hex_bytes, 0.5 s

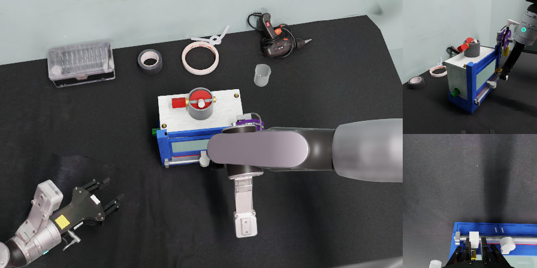R 66 1030 390, -3 96 27, -99 0 -11, 14. L -192 995 326, 68 31 66, 70 0 -72, 35. Camera 1110, 0 91 41, 100 0 0

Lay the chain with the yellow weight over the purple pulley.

7DF7FC790800800800FFF8008008008008008007B0
